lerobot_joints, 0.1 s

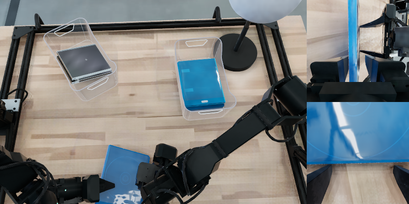R joints 30 131 92 -31 18 40, -202 -1 14, 11 46 -88, 97 -23 0, 71. L joints -49 106 47 11 -45 61, -219 113 67, 11 -84 -53, -11 -54 84, 27. Camera -309 -14 808, 41 -1 -91, -4 -100 -1
{"right_j1.pos": 29.5, "right_j2.pos": 130.9, "right_j3.pos": 92.4, "right_j4.pos": -31.0, "right_j5.pos": 18.0, "right_j6.pos": 39.7, "right_grip.pos": 89, "left_j1.pos": -48.7, "left_j2.pos": 106.4, "left_j3.pos": 47.0, "left_j4.pos": 11.0, "left_j5.pos": -45.0, "left_j6.pos": 61.5, "left_grip.pos": 33}

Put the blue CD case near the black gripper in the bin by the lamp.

{"right_j1.pos": 29.5, "right_j2.pos": 130.9, "right_j3.pos": 92.3, "right_j4.pos": -31.0, "right_j5.pos": 18.0, "right_j6.pos": 39.7, "right_grip.pos": 88, "left_j1.pos": -48.1, "left_j2.pos": 105.4, "left_j3.pos": 45.1, "left_j4.pos": 14.0, "left_j5.pos": -42.6, "left_j6.pos": 65.2, "left_grip.pos": 0}
